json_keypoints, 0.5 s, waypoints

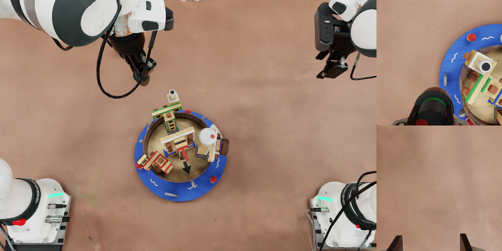R 390 -396 272, 0 0 -100, 99 -15 0, 65. L 329 139 334, -2 1 -100, -65 -76 1, 32. Camera 0 1 849, 32 1 -95, 1 -100 0
{"right": {"points": [390.2, -396.4, 391.9, 348.0, -389.7, 271.9, 432.5, -402.3, 271.9]}, "left": {"points": [332.1, 138.5, 454.2, 312.3, 119.5, 334.6, 346.0, 158.6, 334.0]}}

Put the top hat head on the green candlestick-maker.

{"right": {"points": [390.2, -396.4, 391.9, 347.7, -389.6, 271.9, 432.7, -402.3, 271.9]}, "left": {"points": [254.8, 70.6, 457.8, 244.0, 67.2, 338.0, 262.4, 75.0, 337.7]}}
